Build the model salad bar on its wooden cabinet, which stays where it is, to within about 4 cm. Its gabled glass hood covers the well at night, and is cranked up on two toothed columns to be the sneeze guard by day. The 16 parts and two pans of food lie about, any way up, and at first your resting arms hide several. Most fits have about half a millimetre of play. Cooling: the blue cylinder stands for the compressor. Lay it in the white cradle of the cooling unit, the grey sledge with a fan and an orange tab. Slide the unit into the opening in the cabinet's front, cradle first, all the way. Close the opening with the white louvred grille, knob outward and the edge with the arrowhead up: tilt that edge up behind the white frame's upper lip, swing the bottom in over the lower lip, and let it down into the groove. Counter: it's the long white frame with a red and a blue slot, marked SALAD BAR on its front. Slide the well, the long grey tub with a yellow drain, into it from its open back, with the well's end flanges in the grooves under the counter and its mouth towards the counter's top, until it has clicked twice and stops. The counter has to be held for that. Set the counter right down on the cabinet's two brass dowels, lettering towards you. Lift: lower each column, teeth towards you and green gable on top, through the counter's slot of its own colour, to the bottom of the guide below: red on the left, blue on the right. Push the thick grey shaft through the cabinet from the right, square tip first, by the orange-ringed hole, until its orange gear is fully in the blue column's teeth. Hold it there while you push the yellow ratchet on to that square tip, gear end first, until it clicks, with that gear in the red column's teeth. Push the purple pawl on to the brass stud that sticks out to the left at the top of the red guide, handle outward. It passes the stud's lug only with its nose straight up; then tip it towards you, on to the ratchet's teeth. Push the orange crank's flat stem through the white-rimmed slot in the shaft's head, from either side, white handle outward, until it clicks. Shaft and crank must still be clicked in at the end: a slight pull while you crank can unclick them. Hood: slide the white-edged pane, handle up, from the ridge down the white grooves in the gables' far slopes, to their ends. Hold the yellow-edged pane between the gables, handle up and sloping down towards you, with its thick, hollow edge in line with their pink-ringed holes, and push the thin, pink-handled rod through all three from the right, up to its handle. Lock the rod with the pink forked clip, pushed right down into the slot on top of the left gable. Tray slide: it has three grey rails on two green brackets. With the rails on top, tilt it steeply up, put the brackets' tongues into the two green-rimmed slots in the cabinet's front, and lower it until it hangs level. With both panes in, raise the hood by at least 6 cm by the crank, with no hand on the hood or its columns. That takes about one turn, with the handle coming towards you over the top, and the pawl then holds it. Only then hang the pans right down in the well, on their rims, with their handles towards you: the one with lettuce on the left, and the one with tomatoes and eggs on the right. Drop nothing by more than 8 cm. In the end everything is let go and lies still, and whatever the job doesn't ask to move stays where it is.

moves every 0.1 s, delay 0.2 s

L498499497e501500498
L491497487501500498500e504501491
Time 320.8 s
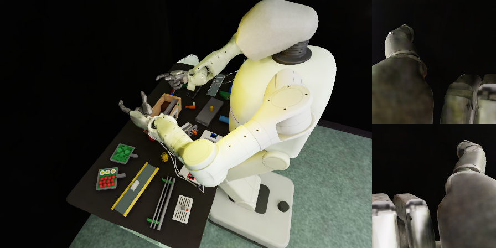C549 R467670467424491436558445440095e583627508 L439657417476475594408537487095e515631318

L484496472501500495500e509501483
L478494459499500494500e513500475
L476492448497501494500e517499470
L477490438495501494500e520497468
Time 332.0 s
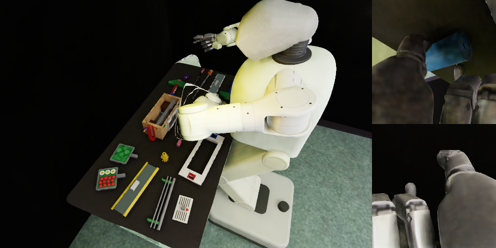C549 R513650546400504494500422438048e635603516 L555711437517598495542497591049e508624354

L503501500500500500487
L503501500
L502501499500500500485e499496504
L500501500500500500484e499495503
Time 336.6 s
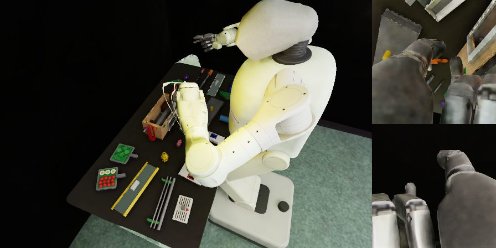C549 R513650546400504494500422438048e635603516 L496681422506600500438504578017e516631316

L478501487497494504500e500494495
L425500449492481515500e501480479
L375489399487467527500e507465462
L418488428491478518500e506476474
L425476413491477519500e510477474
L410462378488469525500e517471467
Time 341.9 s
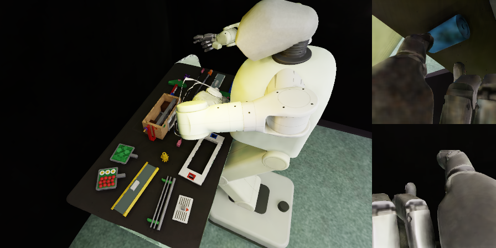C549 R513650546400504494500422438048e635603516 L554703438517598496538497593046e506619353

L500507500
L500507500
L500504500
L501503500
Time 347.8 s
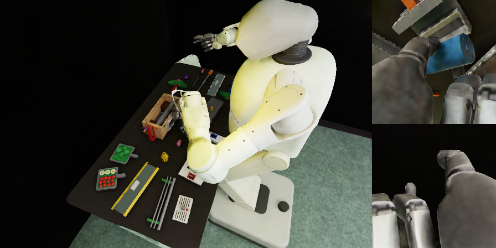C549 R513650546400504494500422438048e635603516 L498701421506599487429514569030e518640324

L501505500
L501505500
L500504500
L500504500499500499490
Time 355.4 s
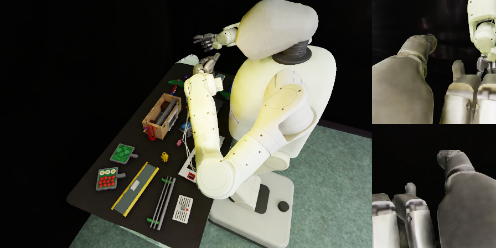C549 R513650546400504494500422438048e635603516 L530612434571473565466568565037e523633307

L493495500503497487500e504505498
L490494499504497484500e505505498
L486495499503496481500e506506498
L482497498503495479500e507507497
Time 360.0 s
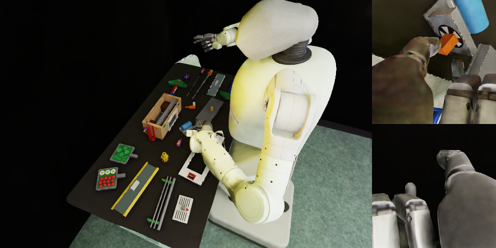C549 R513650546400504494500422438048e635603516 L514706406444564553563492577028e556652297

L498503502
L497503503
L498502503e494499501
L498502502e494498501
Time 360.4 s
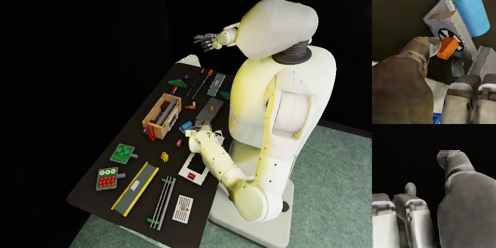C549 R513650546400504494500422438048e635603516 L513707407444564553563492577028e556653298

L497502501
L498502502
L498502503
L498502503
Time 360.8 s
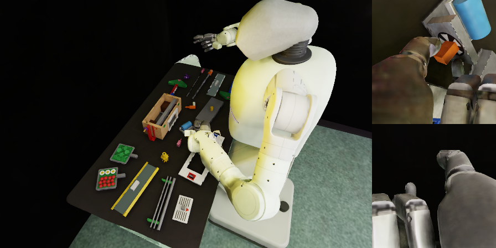C549 R513650546400504494500422438048e635603516 L512708408444564553563492577028e554653299

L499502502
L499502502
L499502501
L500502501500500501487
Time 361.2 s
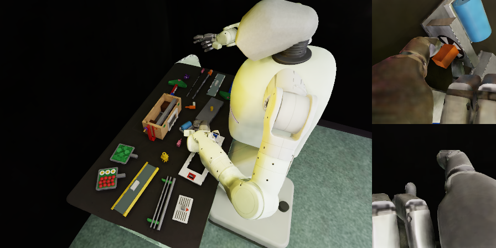C549 R513650546400504494500422438048e635603516 L511709409444564553563492577028e554654300

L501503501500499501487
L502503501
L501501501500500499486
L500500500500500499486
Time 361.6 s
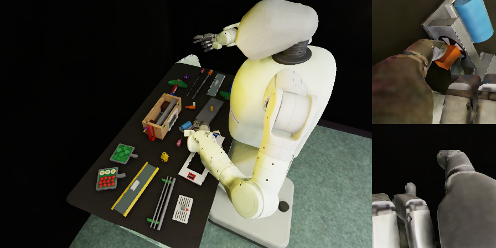C549 R513650546400504494500422438048e635603516 L511710409443563552563492577014e554655300

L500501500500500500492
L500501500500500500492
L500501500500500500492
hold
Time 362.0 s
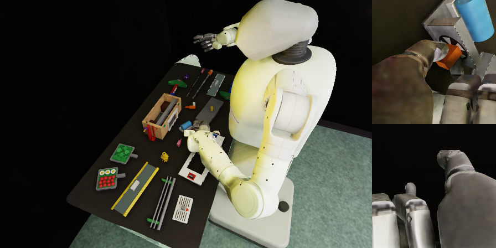C549 R513650546400504494500422438048e635603516 L511710410443563553563492577010e554655300

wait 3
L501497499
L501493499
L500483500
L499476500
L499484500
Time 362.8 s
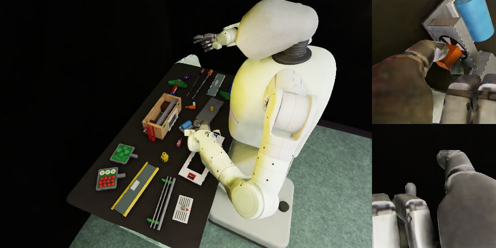C549 R513650546400504494500422438048e635603516 L512708410444564553563492577010e554654300

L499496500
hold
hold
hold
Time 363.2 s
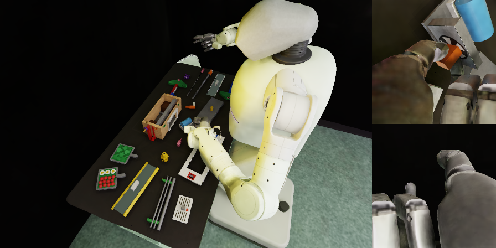C549 R513650546400504494500422438048e635603516 L511703409443564553563492577010e553653299

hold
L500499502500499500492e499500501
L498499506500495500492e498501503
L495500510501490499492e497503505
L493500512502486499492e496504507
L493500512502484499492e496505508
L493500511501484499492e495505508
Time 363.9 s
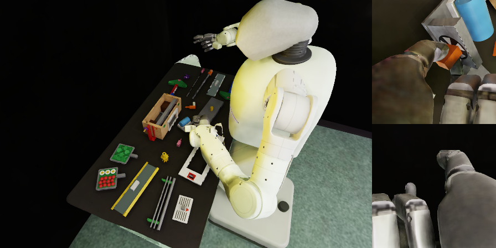C549 R513650546400504494500422438048e635603516 L510703412439564547554491584010e552653300

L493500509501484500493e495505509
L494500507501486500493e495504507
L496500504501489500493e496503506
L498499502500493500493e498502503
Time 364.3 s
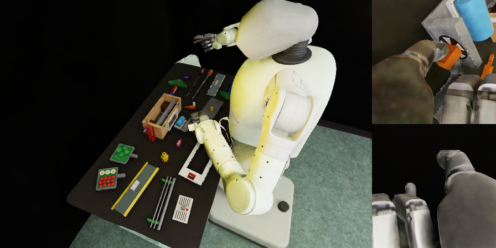C549 R513650546400504494500422438048e635603516 L507703416430564532532489594010e550655303

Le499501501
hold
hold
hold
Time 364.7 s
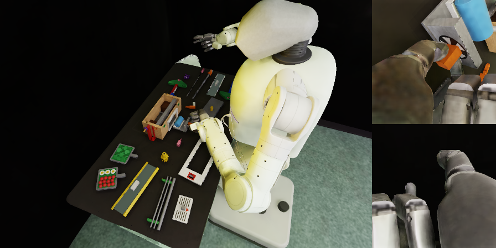C549 R513650546400504494500422438048e635603516 L506703417427564526524489596010e549656305

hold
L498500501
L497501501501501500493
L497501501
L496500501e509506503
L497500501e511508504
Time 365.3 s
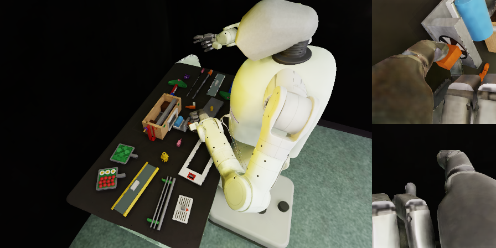C549 R513650546400504494500422438048e635603516 L505703418427563527525488596010e549656305

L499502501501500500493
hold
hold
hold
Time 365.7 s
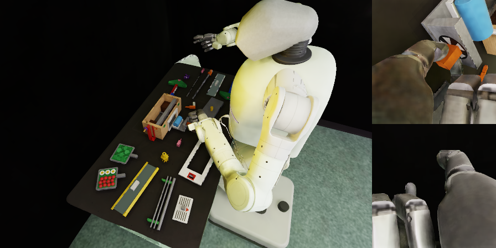C549 R513650546400504494500422438048e635603516 L504704418427563527525487596010e552658306

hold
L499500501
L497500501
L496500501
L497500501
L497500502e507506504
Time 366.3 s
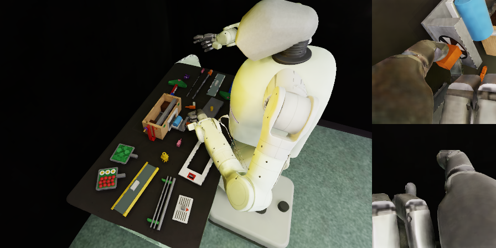C549 R513650546400504494500422438048e635603516 L503704418427563527525487596010e552658306

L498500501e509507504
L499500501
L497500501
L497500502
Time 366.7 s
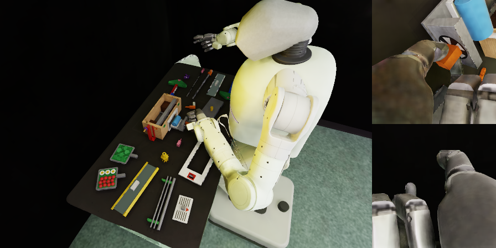C549 R513650546400504494500422438048e635603516 L502704419427563527525487596010e553660308

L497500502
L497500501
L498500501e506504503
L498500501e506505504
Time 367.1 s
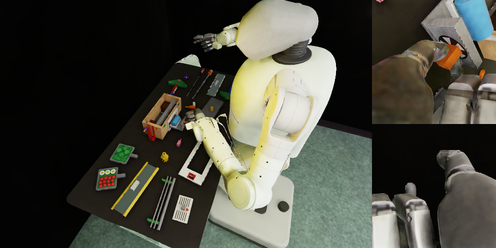C549 R513650546400504494500422438048e635603516 L501704419427563527525487596010e553660309

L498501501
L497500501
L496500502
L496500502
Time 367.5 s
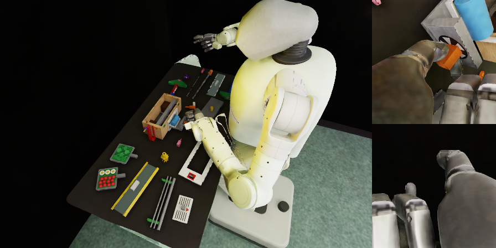C549 R513650546400504494500422438048e635603516 L500704420427563527525487596010e554662310

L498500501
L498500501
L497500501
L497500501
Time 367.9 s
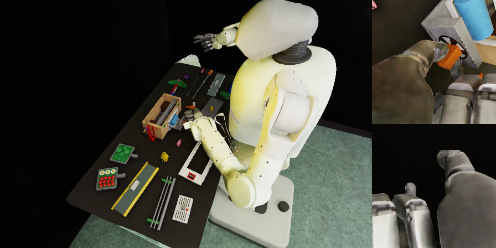C549 R513650546400504494500422438048e635603516 L498704420427563527525487596010e554662311

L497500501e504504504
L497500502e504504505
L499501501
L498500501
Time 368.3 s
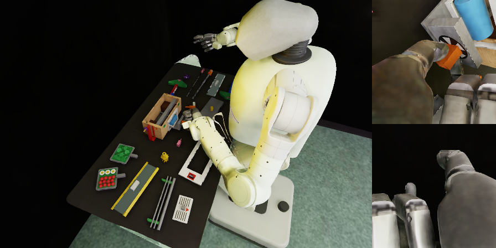C549 R513650546400504494500422438048e635603516 L497704421427563527525487596010e554663312

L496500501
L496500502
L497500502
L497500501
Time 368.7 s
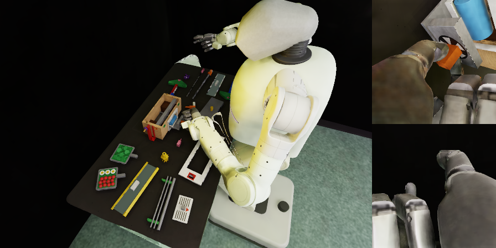C549 R513650546400504494500422438048e635603516 L496704421427563527525487596010e554663313

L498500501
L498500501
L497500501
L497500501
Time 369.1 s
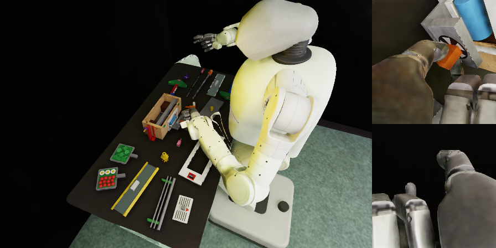C549 R513650546400504494500422438048e635603516 L495704422427563527525487596010e553663314

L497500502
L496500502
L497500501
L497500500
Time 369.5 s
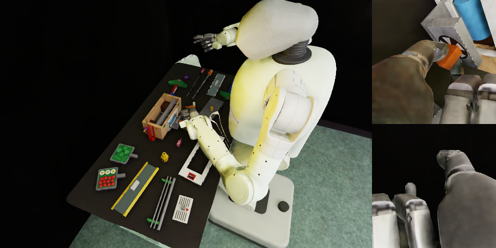C549 R513650546400504494500422438048e635603516 L494704422427563528525487596010e553663314

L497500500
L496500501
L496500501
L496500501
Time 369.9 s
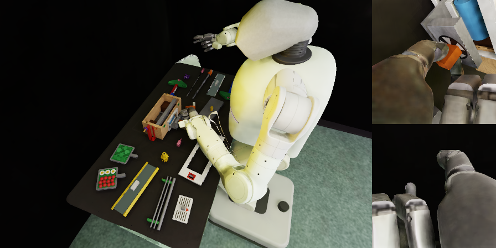C549 R513650546400504494500422438048e635603516 L493704423427563528525487596010e552664315

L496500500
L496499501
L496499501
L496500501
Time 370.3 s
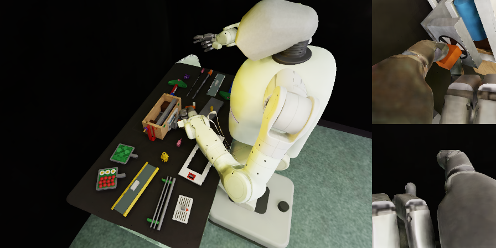C549 R513650546400504494500422438048e635603516 L492704423428563528525487596010e552664316

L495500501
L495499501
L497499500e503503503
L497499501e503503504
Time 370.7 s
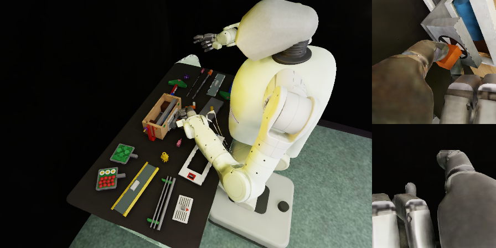C549 R513650546400504494500422438048e635603516 L490704424428563528525487596010e551664317

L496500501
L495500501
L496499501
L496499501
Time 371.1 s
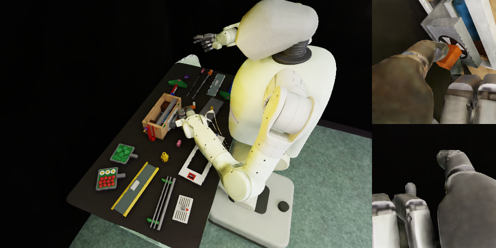C549 R513650546400504494500422438048e635603516 L489704424427563528525487596010e551665318

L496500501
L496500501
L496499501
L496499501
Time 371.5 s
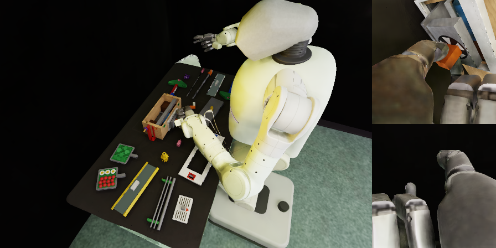C549 R513650546400504494500422438048e635603516 L488704425427563528525487596010e551665319

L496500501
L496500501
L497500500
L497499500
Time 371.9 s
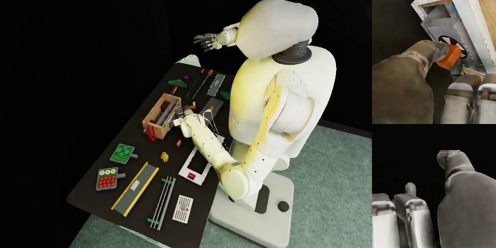C549 R513650546400504494500422438048e635603516 L487704426427563528525487596010e550665320

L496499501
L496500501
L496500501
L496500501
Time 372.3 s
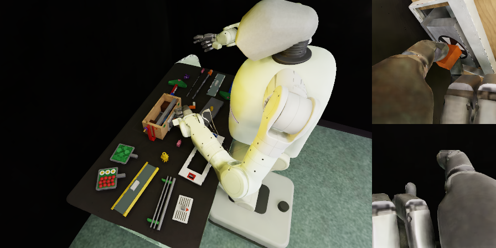C549 R513650546400504494500422438048e635603516 L486704426427563528525487596010e549665321

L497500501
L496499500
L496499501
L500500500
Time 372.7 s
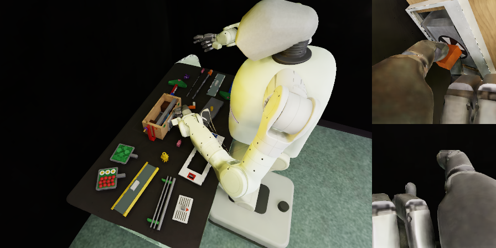C549 R513650546400504494500422438048e635603516 L484704426427563528525487596010e549665321

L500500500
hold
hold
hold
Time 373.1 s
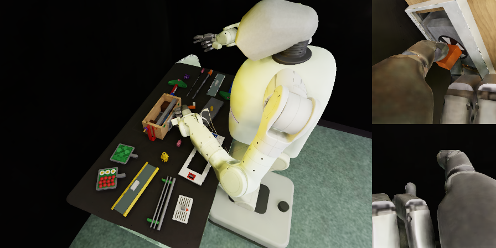C549 R513650546400504494500422438048e635603516 L484704427427563527525487596010e549665322

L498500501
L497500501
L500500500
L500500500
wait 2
